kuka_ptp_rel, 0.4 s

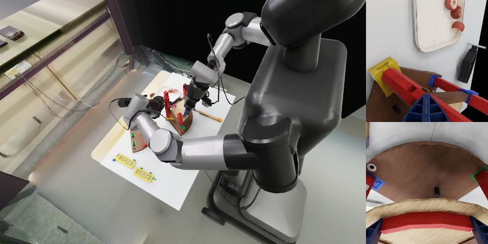R joints -69 -44 80 -112 133 -72 -17, 359 -56 127, 27 9 -96, -32 95 0, 91. L joints -62 28 -50 -46 102 62 78, 469 -10 137, 2 -68 -73, 5 -73 68, 0. Camera 104 436 910, 24 -45 -86, -88 -47 0

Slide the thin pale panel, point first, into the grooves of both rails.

R: PTP_REL {A1 -0.38, A2 0.28, A3 -0.17, A4 0.73, A5 -1.32, A6 -0.01, A7 -0.73}
R: GRIP(49.6)
L: PTP_REL {A1 -0.24, A2 0.01, A3 0.13, A4 0.45, A5 0.09, A6 0.11, A7 0.20}
